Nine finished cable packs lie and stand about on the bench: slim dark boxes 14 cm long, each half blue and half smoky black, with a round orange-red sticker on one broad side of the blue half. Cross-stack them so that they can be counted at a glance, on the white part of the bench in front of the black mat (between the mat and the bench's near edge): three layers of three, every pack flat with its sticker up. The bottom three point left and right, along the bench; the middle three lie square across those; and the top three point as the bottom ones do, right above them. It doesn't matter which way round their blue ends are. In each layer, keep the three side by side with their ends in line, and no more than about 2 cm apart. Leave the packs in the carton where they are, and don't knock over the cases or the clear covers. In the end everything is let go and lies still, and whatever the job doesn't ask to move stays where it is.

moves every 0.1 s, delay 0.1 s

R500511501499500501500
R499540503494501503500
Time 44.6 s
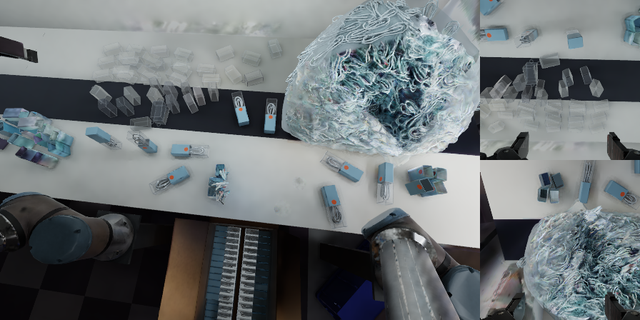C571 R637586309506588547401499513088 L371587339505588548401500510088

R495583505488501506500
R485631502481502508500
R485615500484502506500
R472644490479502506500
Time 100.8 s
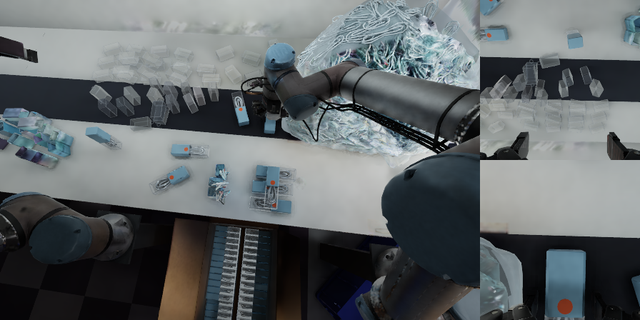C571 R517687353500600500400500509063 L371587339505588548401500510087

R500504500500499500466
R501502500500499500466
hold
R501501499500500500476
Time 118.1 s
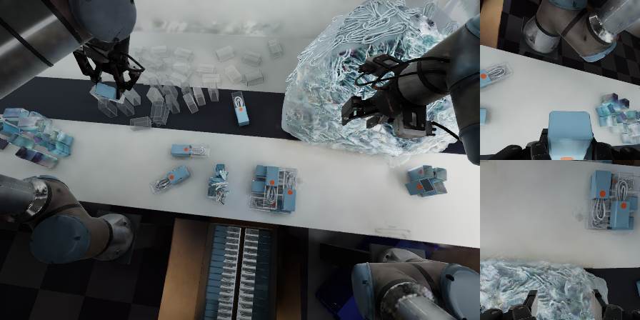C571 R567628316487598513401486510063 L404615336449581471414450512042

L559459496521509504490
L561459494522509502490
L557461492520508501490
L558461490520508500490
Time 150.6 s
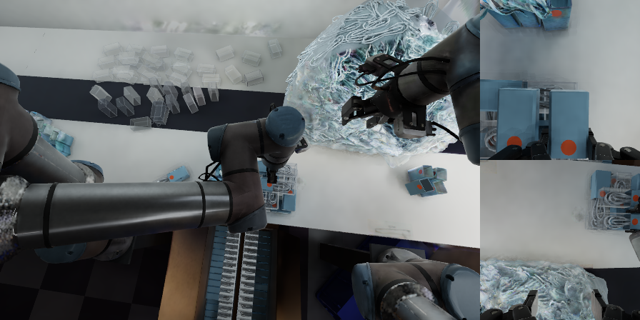C571 R567628316487598513401486510062 L514672298500600500511500599042

L499501505500500500513
L499492504500500500507
L500484503
L500467502
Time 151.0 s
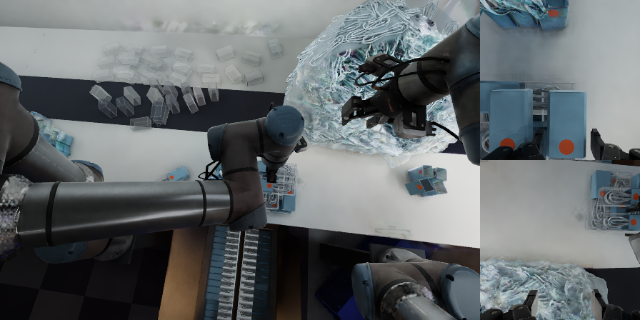C571 R567628316487598513401486510062 L514672298500600500511500599055

L500451502
L490444502500498500500
L481441503500496500500
L462441504500493500507
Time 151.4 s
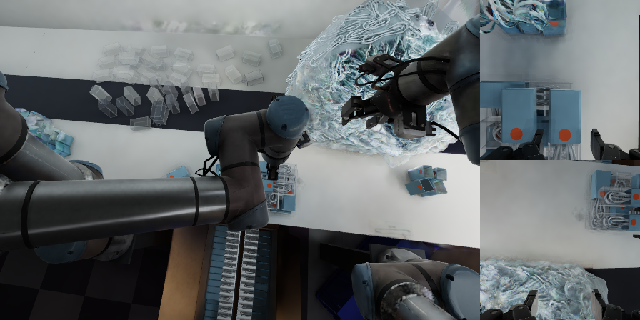C571 R567628316487598513401486510062 L514663299500600500511500599055

L446442505500490500507
L433443505500488500507
L443458503500490500507
L439458503500489500500
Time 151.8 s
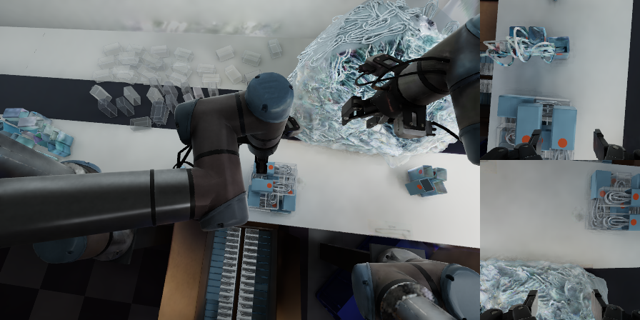C571 R567628316487598513401486510062 L503649300500600500504500600062

L436458501500488500500
L429453501500487500500
L428453500500487500500
L430455499500487500500
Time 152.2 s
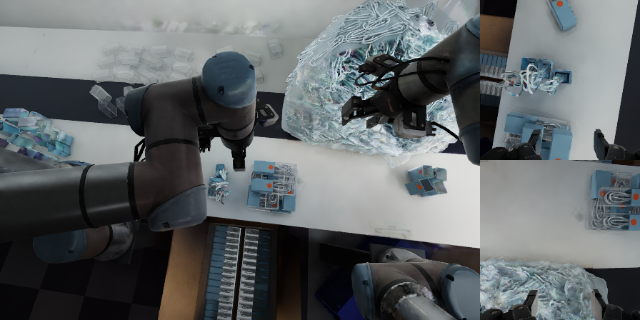C571 R567628316487598513401486510062 L488638300500600500494500600062

L442463499500489500500
L453471499500491500500
L468481499500494500500
L480488500500497500500
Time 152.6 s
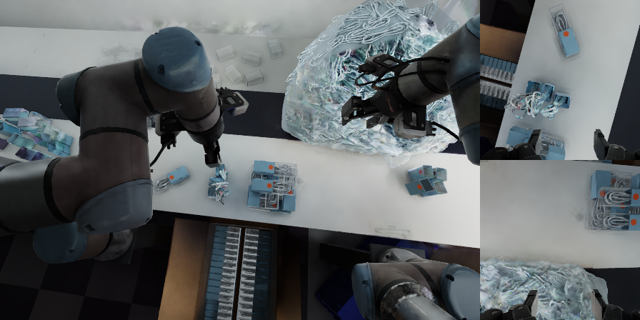C571 R567628316487598513401486510062 L474629299500600500485500599062

L489493500
L494496500
L496498500
L497499500
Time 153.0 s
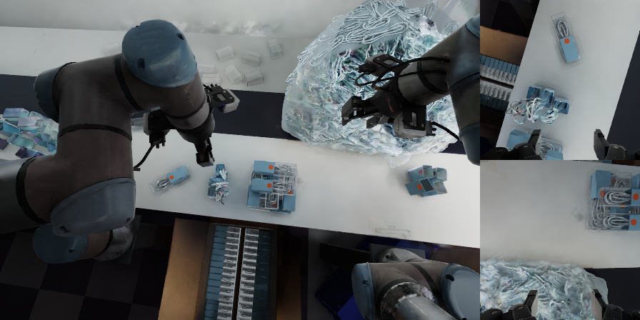C571 R567628316487598513401486510062 L471627299500600500483500599062

L498499501
hold
hold
hold
